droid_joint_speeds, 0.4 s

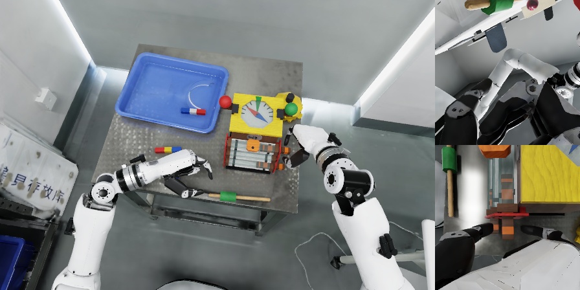R joints -57 -33 33 -94 32 31 62, 543 -162 104, -3 42 -91, 100 8 1, 35, tips -5 106 213, -5 159 205, -15 117 145, -33 120 143, -51 125 142. L joints -22 8 -1 -101 -11 -8 -55, 408 26 109, -42 -91 -2, 82 -40 42, 34, tips 86 98 177, 88 162 182, 74 120 126, 90 120 117, 107 125 111. Camera 220 -48 799, 40 9 -91, 21 -98 0

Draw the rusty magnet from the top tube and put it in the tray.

[0.01, -0.02, -0.02, 0.00, 0.00, -0.01, -0.01, 1.00, 0.000, 0.033, -0.012, -0.001, -0.024, -0.008, 0.000, 0.000, 0.000, 0.000, 0.000, 0.000, 0.000, 0.000, 0.000, 0.00, 0.00, 0.00, 0.00, 0.00, 0.00, 0.00, 0.61, 0.000, 0.000, 0.000, 0.000, 0.002, 0.001, 0.000, 0.000, 0.000, 0.000, 0.000, 0.000, 0.000, 0.000, 0.000]
